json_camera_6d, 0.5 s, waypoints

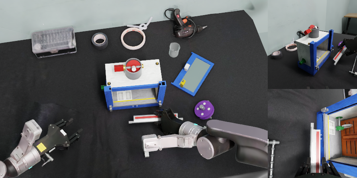R 74 100 1092, -55 -19 81, -6 -96 -27, 24. L -192 113 1041, 68 -48 55, 70 66 -29, 35. Camera 1110, 0 -41 -91
{"right": {"position": [0.074, 0.100, 1.092], "rotation": [-0.832, 0.193, -0.520, -0.056, -0.962, -0.267], "gripper": 0.024}, "left": {"position": [-0.192, 0.113, 1.041], "rotation": [0.223, -0.586, -0.779, 0.696, 0.655, -0.294], "gripper": 0.035}}

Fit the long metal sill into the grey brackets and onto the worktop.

{"right": {"position": [0.026, 0.084, 1.085], "rotation": [-0.800, 0.417, -0.430, -0.045, -0.758, -0.651], "gripper": 0.000}, "left": {"position": [-0.192, 0.113, 1.041], "rotation": [0.225, -0.586, -0.778, 0.695, 0.656, -0.294], "gripper": 0.036}}
